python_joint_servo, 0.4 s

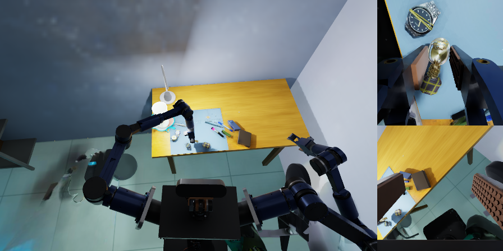R joints 50 -55 -152 -82 -102 -107, 318 -513 339, 54 0 -84, -56 -74 -36, 75. L joints -1 87 -44 76 -73 34, 462 28 63, -1 -9 -100, 100 6 -1, 26. Camera -151 23 1332, 50 3 -87, 2 -100 -2
right.servo_j([0.867, -0.959, -2.659, -1.430, -1.788, -1.871])
right.gripper.move(0.075)
left.servo_j([-0.013, 1.524, -0.760, 1.327, -1.268, 0.588])
left.gripper.move(0.026)

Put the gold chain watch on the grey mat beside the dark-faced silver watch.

left.servo_j([-0.030, 1.423, -0.902, 1.347, -1.269, 0.460])
left.gripper.move(0.020)
